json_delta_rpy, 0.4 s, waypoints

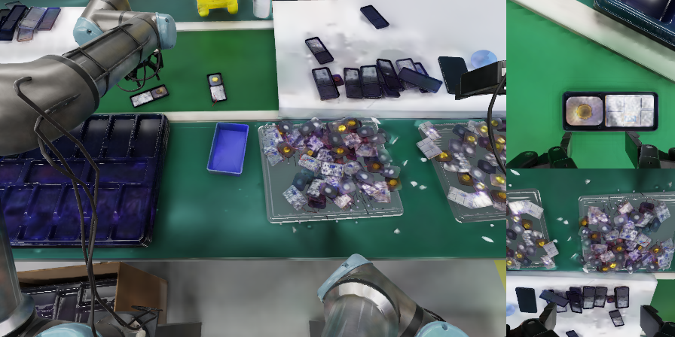R 368 -361 419, 48 -1 -88, 2 100 0, 87. L 769 345 46, -1 0 -100, -47 88 0, 60. Camera 69 -7 756, 46 1 -89, -1 -100 -1

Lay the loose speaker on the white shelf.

{"left": {"position": {"x": -15.5, "y": -26.9, "z": -20.4}, "rotation": {"roll": 0.0, "pitch": 0.0, "yaw": -0.9}, "grip": 0.35}}
